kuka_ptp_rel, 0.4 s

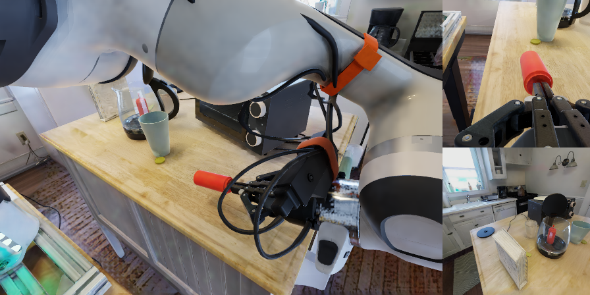R joints -58 65 -18 -59 42 53 19, 314 -409 88, 9 95 -30, 100 -8 4, 5. Camera 33 -565 399, 69 47 -55, 54 -84 -4

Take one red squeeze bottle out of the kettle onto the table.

PTP_REL {A1 -1.14, A2 3.75, A3 0.73, A4 4.22, A5 0.41, A6 -0.01, A7 0.91}
GRIP(0.3)
